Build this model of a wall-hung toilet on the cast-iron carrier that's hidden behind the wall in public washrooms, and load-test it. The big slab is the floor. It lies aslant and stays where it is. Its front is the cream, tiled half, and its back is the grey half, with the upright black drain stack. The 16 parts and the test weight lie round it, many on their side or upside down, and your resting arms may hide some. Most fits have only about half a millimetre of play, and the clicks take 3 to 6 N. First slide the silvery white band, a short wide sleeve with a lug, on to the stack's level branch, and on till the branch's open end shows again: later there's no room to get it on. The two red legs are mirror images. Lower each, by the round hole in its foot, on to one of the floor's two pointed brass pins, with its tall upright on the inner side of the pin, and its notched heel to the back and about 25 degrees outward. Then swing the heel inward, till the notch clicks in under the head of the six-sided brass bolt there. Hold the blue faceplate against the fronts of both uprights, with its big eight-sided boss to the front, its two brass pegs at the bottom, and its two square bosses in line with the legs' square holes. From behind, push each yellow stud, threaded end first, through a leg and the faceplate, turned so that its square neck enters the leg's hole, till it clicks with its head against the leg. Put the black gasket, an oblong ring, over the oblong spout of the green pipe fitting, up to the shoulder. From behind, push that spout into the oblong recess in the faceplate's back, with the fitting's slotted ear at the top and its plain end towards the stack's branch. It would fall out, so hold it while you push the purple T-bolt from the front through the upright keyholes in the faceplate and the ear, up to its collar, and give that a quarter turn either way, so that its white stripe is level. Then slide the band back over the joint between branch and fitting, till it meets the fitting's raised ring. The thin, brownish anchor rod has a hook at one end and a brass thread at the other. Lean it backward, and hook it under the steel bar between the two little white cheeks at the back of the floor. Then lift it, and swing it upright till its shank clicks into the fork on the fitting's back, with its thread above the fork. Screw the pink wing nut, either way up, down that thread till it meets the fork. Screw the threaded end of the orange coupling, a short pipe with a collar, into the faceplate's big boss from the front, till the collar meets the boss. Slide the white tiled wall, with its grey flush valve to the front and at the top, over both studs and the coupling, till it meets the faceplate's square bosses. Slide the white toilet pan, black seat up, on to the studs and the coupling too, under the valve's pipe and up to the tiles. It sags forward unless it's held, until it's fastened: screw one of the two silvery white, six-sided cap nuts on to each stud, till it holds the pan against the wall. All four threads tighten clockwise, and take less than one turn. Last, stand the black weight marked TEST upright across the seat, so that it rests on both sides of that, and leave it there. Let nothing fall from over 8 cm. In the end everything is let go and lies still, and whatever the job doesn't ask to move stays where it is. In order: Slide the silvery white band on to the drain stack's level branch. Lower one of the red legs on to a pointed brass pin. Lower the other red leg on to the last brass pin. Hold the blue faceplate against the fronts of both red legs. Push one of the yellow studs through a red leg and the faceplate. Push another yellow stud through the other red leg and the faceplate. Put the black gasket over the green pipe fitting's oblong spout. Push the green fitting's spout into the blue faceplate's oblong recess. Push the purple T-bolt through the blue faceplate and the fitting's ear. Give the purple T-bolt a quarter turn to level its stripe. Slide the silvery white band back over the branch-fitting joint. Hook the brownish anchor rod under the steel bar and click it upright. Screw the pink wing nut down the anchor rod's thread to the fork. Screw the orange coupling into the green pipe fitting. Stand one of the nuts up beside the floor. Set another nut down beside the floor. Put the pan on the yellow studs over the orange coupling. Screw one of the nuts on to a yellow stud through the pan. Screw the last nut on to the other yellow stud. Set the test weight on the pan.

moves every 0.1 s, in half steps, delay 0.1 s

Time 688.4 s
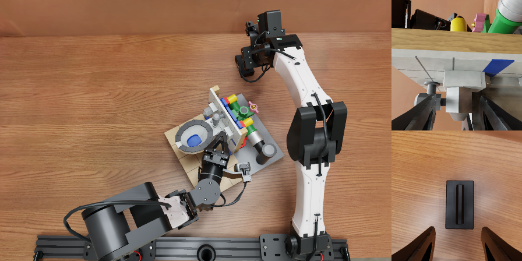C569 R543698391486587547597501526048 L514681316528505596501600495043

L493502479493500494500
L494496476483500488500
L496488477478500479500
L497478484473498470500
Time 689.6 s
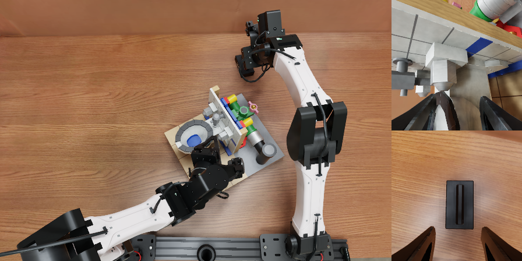C569 R543698391486587547597501526048 L509685312529545585517584449044

L525462506460500455500
L525462506461500456500
L527462506461502456500
L529468507461502456500
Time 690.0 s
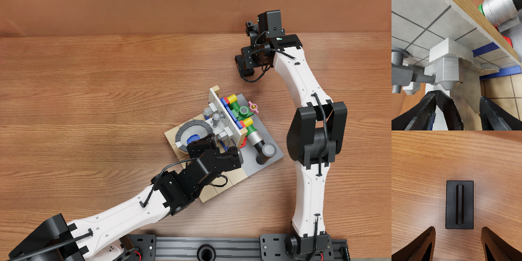C569 R543698391486587547597501526048 L508685314534558574531567433044

L531472510461502458500
L531472506473504469500
L531480506483504477500
L529492507489504485500
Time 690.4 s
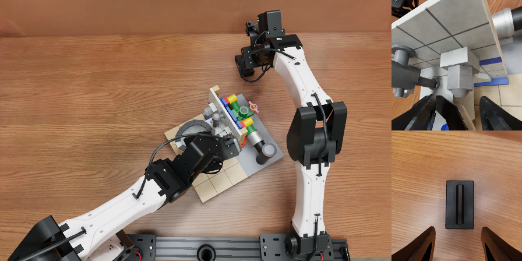C569 R543698391486587547597501526048 L509684315543564563541549423044

L524496513493502490500
L520490515496500491500
L520480515500500491495
L517478512503500492495
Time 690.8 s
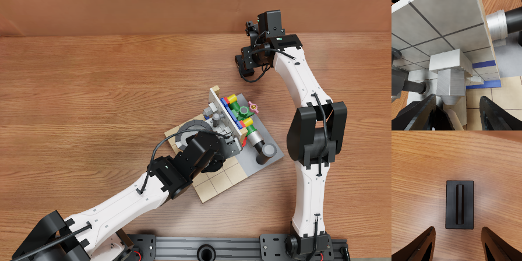C569 R543698391486587547597501526048 L511686315545567559541543420043

L517478512504500494494
L514480511502500495494
L514480511502500495494
L510484508503500497494
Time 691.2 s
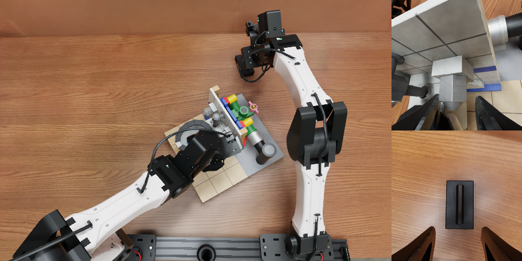C569 R543698391486587547597501526048 L512685316547566559542543420034

L505492506
L502498504
hold
hold
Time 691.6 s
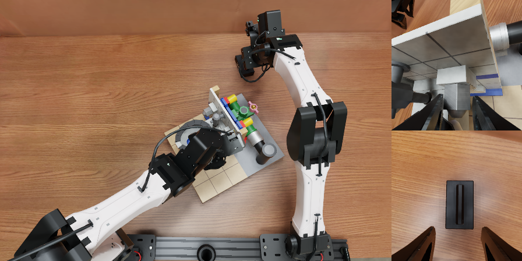C569 R543698391486587547597501526048 L513684316547565560542543420030

hold
L501498502500500500495
L500498500500500500495
L500500500500500500494
L499502498500500500495
hold
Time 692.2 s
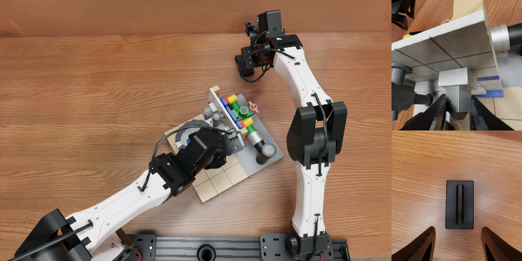C569 R543698391486587547597501526048 L513684317548565560542543420023

hold
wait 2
L497502499500500500495
L497502499500500500495
L497502499500500500495
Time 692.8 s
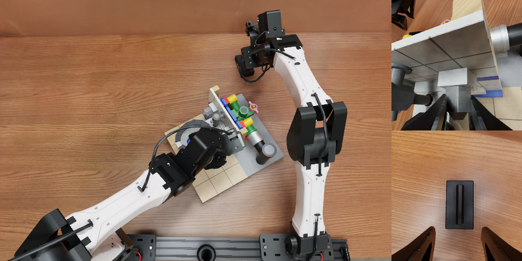C569 R543698391486587547597501526048 L513684317548565560542543420022

L497502499500500500507
hold
hold
hold
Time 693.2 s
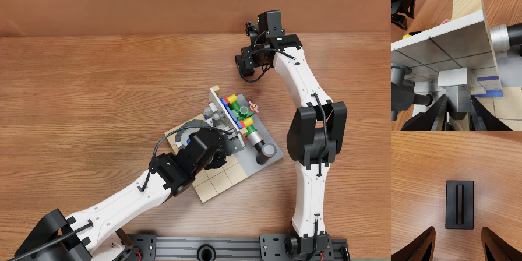C569 R543698391486587547597501526048 L513684317548565560542543420022

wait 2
L499500498506500504500
L500500496510500507500
L502500495516500510500
L499500498522500514500
L497500499526500519500
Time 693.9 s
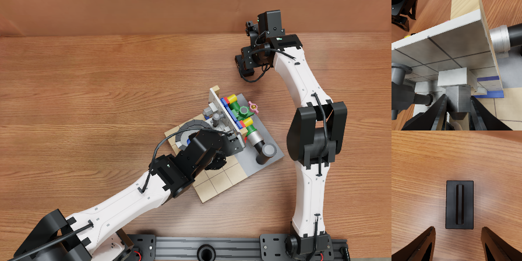C569 R543698391486587547597501526048 L513684316548563562542545422022

L498500501530500522500
L498500501533500525500
L498500501536500526500
L498500501537500527500
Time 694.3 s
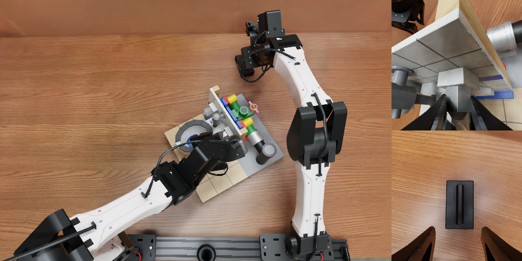C569 R543698391486587547597501526048 L513683316544557570540557428022

L496500502535498528500
L496502502535498528500
L496502502533498529500
L496502502530498528500
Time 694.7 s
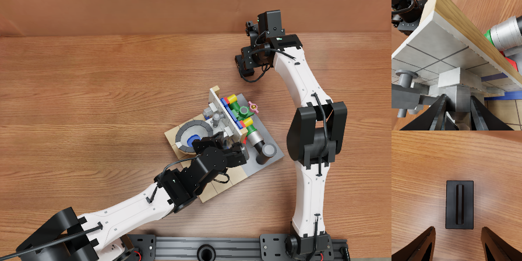C569 R543698391486587547597501526048 L513683316541548578536570438023

L496502502528498527507
L496502502521498523500
L496502502514498520500
L496502502509496516500
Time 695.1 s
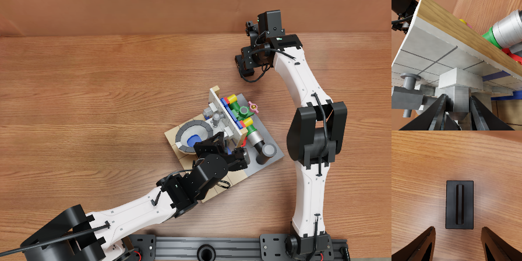C569 R543698391486587547597501526048 L513682316538542582531578446024

L496502502508496514500
L496502502508496512500
L496502502506496513500
L496502502505498511500
